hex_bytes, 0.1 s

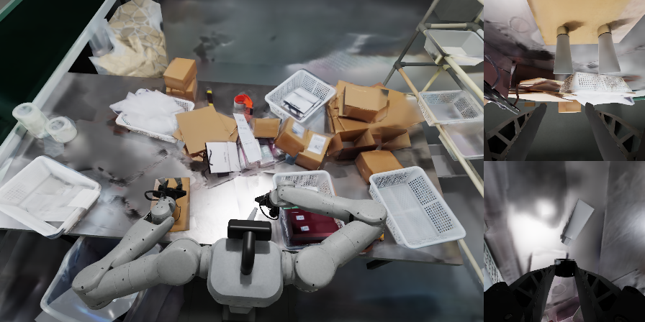R 133 1208 521, -28 93 25, -96 -28 -6, 25. L -306 1132 601, -3 45 89, -100 0 -3, 54. Camera 1305, 2 84 54, 100 -2 0

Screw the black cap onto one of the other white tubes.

81B8147A577F75383EFFF800800800800800800585
